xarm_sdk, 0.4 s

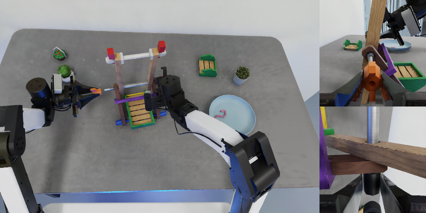R 499 -61 137, 84 21 -50, 49 12 87, 21. L 441 176 132, 24 -97 -1, -97 -24 1, 21. Camera 3 -1 842, 48 -7 -88, -1 -100 8
right.set_servo_cartesian([499.1, -61.3, 137.2, 120.1, 0.0, 104.2])
right.set_gripper_position(214)
left.set_servo_cartesian([441.0, 176.2, 131.6, 158.5, -89.1, -54.8])
left.set_gripper_position(207)

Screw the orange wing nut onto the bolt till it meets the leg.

right.set_servo_cartesian([499.0, -61.1, 137.2, 120.1, 0.0, 104.2])
right.set_gripper_position(0)
left.set_servo_cartesian([442.8, 171.5, 133.1, 141.4, -89.1, -37.2])
left.set_gripper_position(0)
